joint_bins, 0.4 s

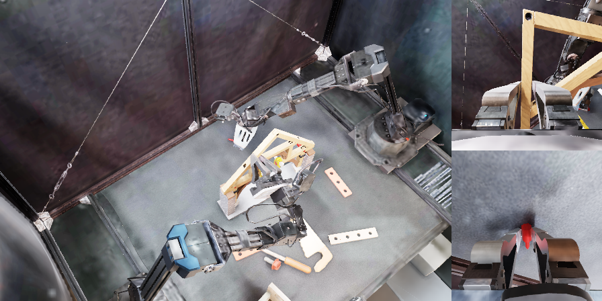R joints -34 26 9 -12 36 32, 305 -71 16, 29 19 -94, -54 84 0, 11. L joints -15 23 13 96 96 -87, 109 22 265, 96 -22 16, -8 -78 -62, 13. Camera -285 417 1215, 41 -31 -86, -59 -80 0

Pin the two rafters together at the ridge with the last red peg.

127 117 126 141 145 131 0 128 128 128 128 128 128 0
